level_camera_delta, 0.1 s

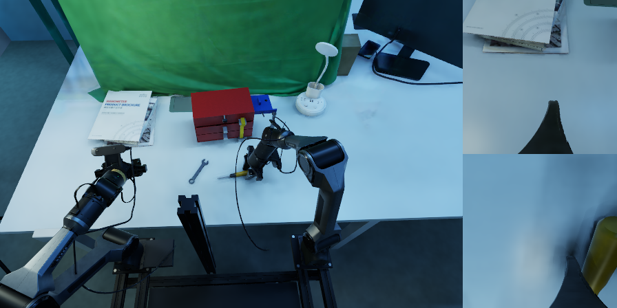R 66 897 484, -34 94 -8, 20 -1 -98, 38. L -331 724 426, -10 65 76, 99 1 13, 59. Camera 914, 0 84 54, 100 0 0

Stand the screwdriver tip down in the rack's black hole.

R502504500502499500501 L500498500500500500501
